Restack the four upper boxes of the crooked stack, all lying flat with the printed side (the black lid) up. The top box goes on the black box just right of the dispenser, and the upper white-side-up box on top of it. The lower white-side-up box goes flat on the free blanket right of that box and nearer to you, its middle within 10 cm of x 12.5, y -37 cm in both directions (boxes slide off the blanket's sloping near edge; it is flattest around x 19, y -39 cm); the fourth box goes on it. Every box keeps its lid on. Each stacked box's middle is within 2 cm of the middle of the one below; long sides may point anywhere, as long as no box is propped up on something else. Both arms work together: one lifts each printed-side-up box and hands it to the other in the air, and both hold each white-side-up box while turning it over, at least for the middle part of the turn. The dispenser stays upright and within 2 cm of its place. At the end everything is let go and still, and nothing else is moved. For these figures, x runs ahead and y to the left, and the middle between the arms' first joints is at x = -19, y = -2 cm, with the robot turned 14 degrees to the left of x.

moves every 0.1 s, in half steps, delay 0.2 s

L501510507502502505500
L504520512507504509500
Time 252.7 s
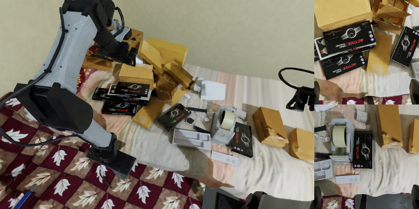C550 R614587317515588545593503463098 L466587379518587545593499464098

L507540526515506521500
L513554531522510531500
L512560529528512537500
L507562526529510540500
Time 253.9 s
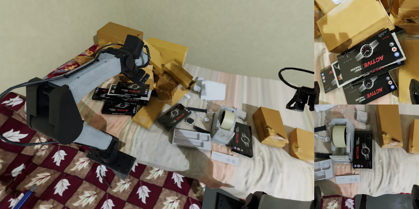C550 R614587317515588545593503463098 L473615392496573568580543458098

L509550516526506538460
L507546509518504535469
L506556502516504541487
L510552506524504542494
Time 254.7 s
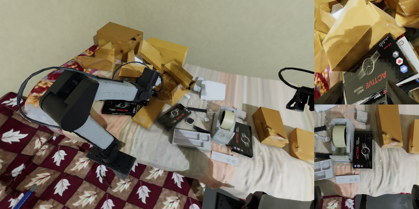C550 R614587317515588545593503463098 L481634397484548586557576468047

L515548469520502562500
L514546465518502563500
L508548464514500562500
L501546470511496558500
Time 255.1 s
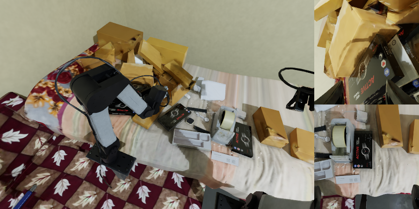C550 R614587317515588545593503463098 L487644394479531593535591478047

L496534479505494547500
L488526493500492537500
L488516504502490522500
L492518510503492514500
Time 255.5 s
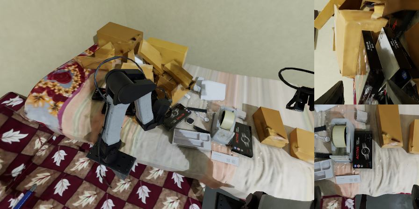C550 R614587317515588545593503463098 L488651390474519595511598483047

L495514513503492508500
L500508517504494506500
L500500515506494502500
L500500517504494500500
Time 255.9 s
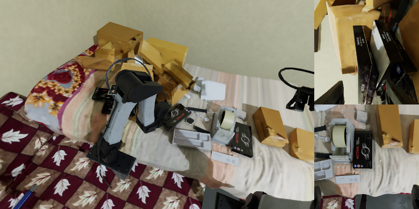C550 R614587317515588545593503463098 L487656390471518594503598482047

L499500519504492500500
L498502521505492498500
L499500519506494496500
L501496513503494497500
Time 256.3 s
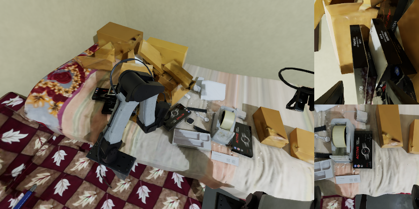C550 R614587317515588545593503463098 L486657391469517594501598483047

L504494512503496497500
L504492510504496495500
L504490510507496494500
L504490510507496494500
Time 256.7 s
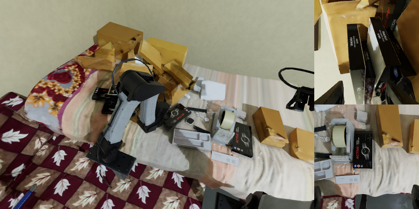C550 R614587317515588545593503463098 L485658392468517593500598482047

L504490510506496496500
L504492510504496495500
L504492510504496495500
L504492510504496495500
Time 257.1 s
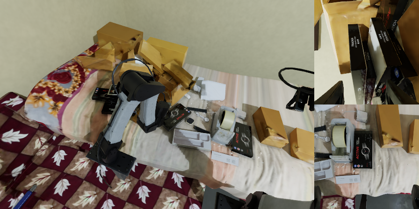C550 R614587317515588545593503463098 L486658392468517593501599483047

L504492510504496495500
L504492510504496495500
L504492510506496496500
L503490510507496494500
L503492510504496495500
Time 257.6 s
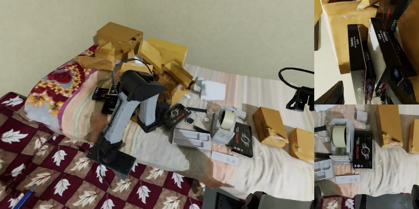C550 R614587317515588545593503463098 L486658392468517593500598482047

L503494508504496495500
L503492508504496495500
L503492510504496495500
L503492510504496495500
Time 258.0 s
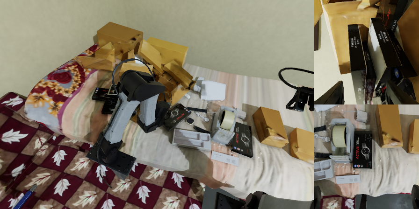C550 R614587317515588545593503463098 L486658392468517593500598483047

L503492508504496495500
L503492508504496495500
L503492510504496495500
L504490510507496494500
L505490509507496494500
L503492508504496495500
L503492508504496495500
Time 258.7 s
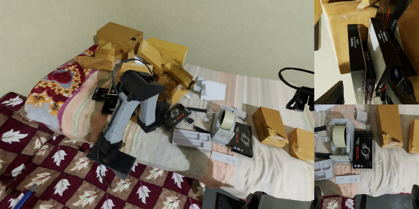C550 R614587317515588545593503463098 L486658392468517593500598483047

L503492508504496495500
L505492509504496495500
L505492509504496495500
L504490510507496494500
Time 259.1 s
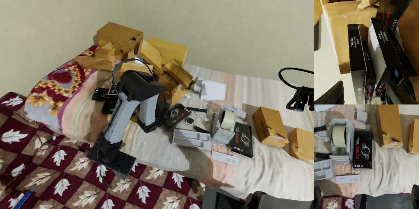C550 R614587317515588545593503463098 L486658392468517593500598482047

L504488510507496494500
L504490510507496494500
L503492508504496495500
L503492508504496495500
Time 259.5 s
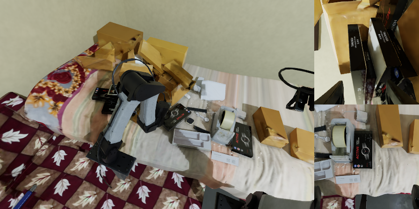C550 R614587317515588545593503463098 L486658392468517593500598483047

R496504505501498503500 L505490519505496493500
R492506510501498507500 L507490531507494492500
R483516521501496513500 L502490542507492494500
R474522533503494520500 L498494547504492495500
R469530544505492526500 L491496548501490496500
R464530552508490529500 L492496551501490496500
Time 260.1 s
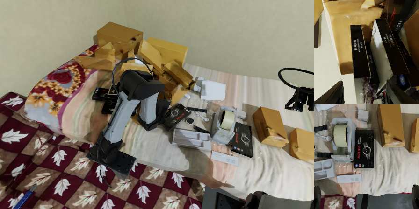C550 R613589318513588545593505463098 L485657396465515593502599485047

R458528552507490531500 L494498547501492496500
R454526550506490533500 L496498542501494496500
R452522550506490533500 L499492530503496499500
R451520547504490532500 L504482521504498500500
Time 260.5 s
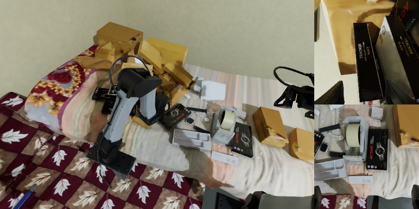C550 R609594325500588547593518467098 L482656402459515590504599485047

R449518542504490534482 L514472514506500502460
R448514539504490534482 L520462510508500501460
R448512537504488534491 L516462502507500505477
R446510538502488533500 L509466495504500506481
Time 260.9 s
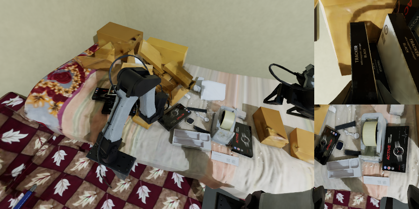C550 R603597331485587547590531471085 L481656404458515589501599484022

R446508538502488533500 L505456483505500504481
R446504538502488533500 L501446470506498500481
R448500537504490532500 L506428457508502497490
R449496540505490530500 L514416450509504493490
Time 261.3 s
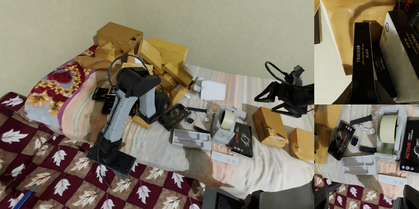C550 R596600335470584545586545475080 L481654402458514590496598482020

R461492534506492524500 L515426458511504489490
R463494533506492524500 L530430463513512484490
R464492535506492522500 L540436460509520482490
R464490535506492522500 L546438460507524481490
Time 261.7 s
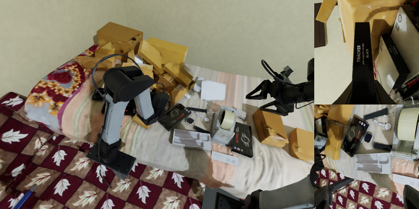C550 R590602339457580542580555477080 L483645395463514592495598483019

R463492539506492524500 L556434462509530478490
R463490543507492525500 L563436461509534478490
R466488540506494522500 L557450467507530481490
R466486542508492523500 L560448468507534481490
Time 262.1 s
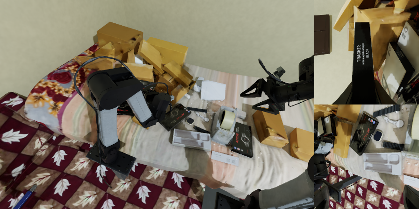C550 R586604343448575540575563478080 L490637389476514596499599486019

R464484546509492525500 L565446468506538481490
R469484539509492521500 L555450475507532483490
R465486538506490524500 L562446475507536481490
R464484542507490525500 L568446471507540483490
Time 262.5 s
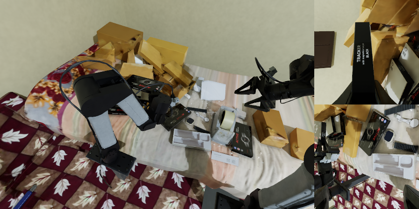C550 R582606348440570539568570480080 L498631384493512599505599488019

R468482537509492521500 L559450476507534483490
R467482534508492523500 L566444475508538480490
R464478535507490525500 L573444469508542480490
R470480531506490522500 L563448472509536482490
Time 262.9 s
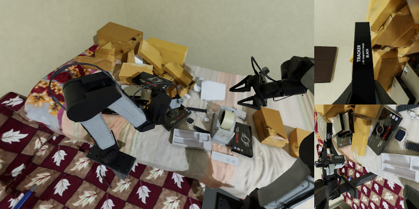C550 R578607352432564536562576481080 L506626380509511599509599488019

R467482530506490524500 L568444465510540480490
R463478528507488526500 L574444461510544480490
R467476523506490522500 L561450466509538482490
R464472520506490524500 L566450460510542480490
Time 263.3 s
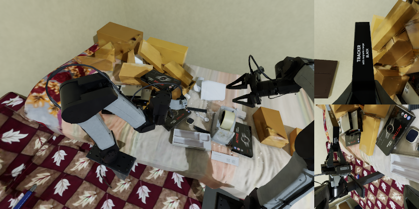C550 R575607356425557534555582484080 L514621377526507596514598489019

R460468518505488526500 L574448450511546478490
R467470517506490522500 L561456456509538482490
R464472516506490524500 L563462450509542482490
R460468514503490525500 L567462445510546480490
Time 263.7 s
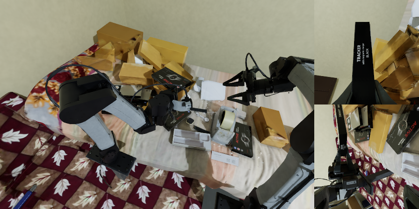C550 R571606358419550531547587484080 L523616372544501590521597489019

R447466513500488526500 L571466442509546482490
R441470513498488527500 L566476444508544486490
R433482516497492523500 L547478459506532490490
R431490517497496518500 L532480470504524491490
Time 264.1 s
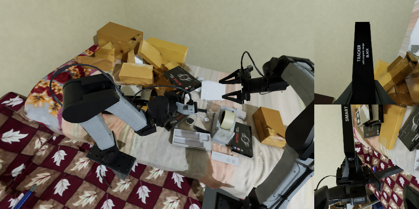C550 R565604359413542527539591485080 L531612366559493580527596489019

R444496510494498515500 L522480479503516493490
R449494497488500513500 L517480483503512493490
R457486500496500509500 L514480486501510492490
R454482497497500507500 L513480488501508492490
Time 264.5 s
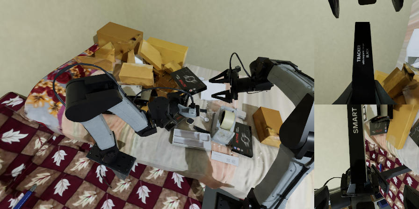C550 R556607362410537524534593485080 L535612363566491575527595487019

R457476494500498506500 L512480487501508492490
R464476492500500506500 L512480487501508492490
R477476493 L512480487501508492490
R478476491 L511480489501508492490
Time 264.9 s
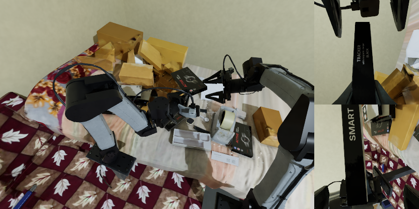C550 R551609364410536524533593483080 L535612363566491574527595487019

R477476493 L511480489501506492490
R474476494 L511480489501506492490
R474478494 L511480489501506492490
R477478493 L511480489501506492490
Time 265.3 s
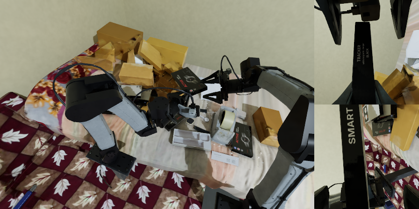C550 R548609364409535524531593481080 L535612363567491574527595487019

R483478493 L511480489501506492490
R489476491 L511480489501506492490
R490474492506498500500 L510480491503506493490
R490474492508496501500 L507482494503504493490
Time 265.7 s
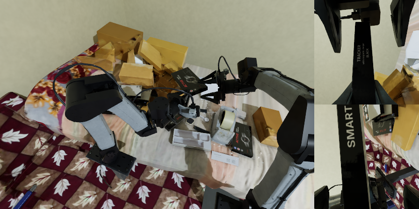C550 R546610365409535523531593480080 L535612362567491574527595487019

R490474492508496501500 L506486496
R490472492508496501500 L505490498
R490474492508496501500 L505492498
R492474493508496501500 L505492498
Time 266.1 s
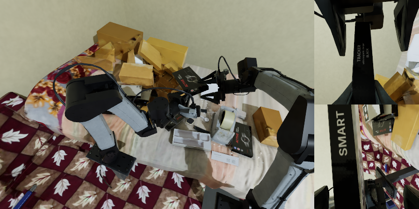C550 R546610365409535523531593480080 L536611362568489573529595487019

R492474493508496501500 L505492498
R491472494508496501500 L504492500
R491472494509496499500 L504492500
R491472494511496500500 L504494500
R491472496511496500500 L504492500
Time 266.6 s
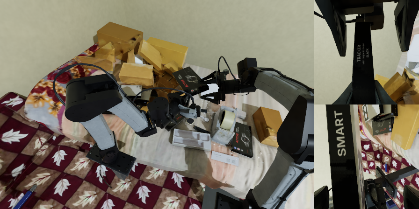C550 R546610364409535523531593479080 L536611362568489573529595487019

R491472496511496500500 L504494500
R491472496511496500500 L504494500
R491472496511496500500 L504494500
R491472496511496500500 L504494500
R493472497511498500500 L504494500
R496474499511498500500 L504494500
R498480499508500501500 L504494500
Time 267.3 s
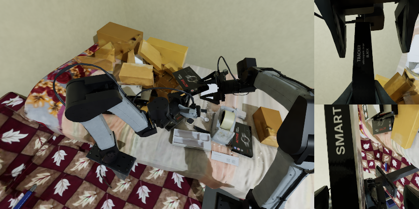C550 R546610364409535523531593479080 L536610361568489573529595487019

R499488502 L504494500
R499490502 L504494501
R498494499 L504494501
R500494500 L504494501
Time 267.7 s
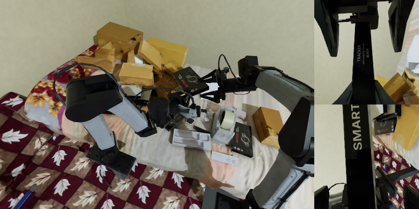C550 R545607364409535524531593483080 L536611361568489572529595487019

R498494499 L504494501
R498494499 L502492501
R498494499 L502492501
R498494499 L502494501
R498494499 L502494501
R498496499 L502494501
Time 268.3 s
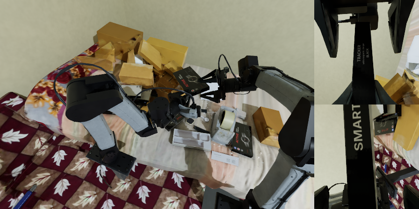C550 R545607364409535524531593483080 L536610361568489572529595487019

L502496501
hold
hold
R500502500497498501460
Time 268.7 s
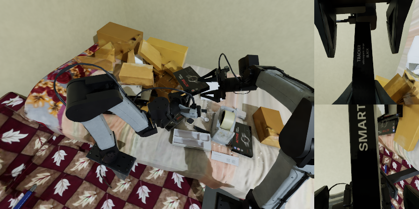C550 R545606364409534524531594484080 L536610361568488572530595487019

R501502498497498501460 L499496502
R500502500499498502460
R499500502502498501460
R499500502502498501471
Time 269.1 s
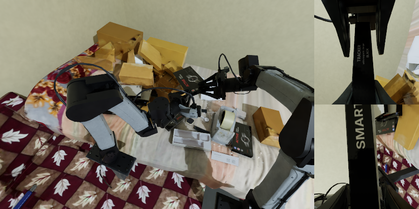C550 R545607363409534524531593482035 L537610361568488572530595487019

R499500502499500502481
R501500503499500502481
R501502503499500502481
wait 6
L495500496499500502540
L488504493499500502540
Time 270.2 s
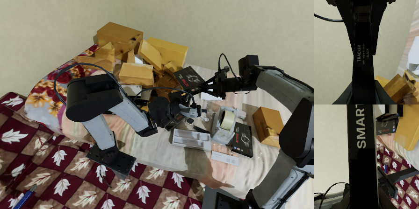C550 R545606364409534524531594484020 L536610362568488572531594487019

L473506482499498502536
L457514474499496502509
R512506496500502500490 L438532462495492507500
R526508493 L428544460494488510500
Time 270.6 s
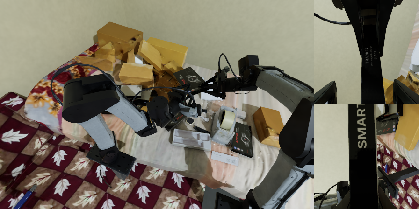C550 R545606364409534524531594483020 L536607360569486571531594489064

R546510482503506499490 L436534487491474511500
R564508474510508497490 L448528518490462513500
R576506466517512496490 L449534546488454519500
R577492458525510493490 L448536559487450521500
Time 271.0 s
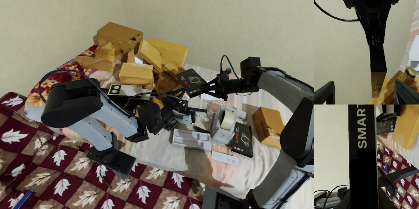C550 R549609363410534525530593481019 L529608354567488573528595490065

R557480465525506493490 L454522550490458513500
R554490463525506491490 L449526553492460514500
R556508458522506489490 L440536558490460520500
R549510464517506490490 L446534549491466516500
